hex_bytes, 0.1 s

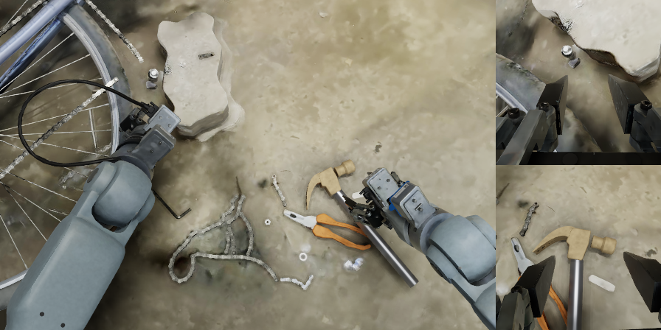R 206 1132 230, -35 81 48, 74 -7 67, 64. L -178 1120 370, 4 74 67, 72 44 -53, 36. Camera 1264, 0 97 23, 100 0 0

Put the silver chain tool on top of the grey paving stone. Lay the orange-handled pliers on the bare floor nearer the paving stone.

7B277A85687F7987716058067CD89C8057B98DEA87
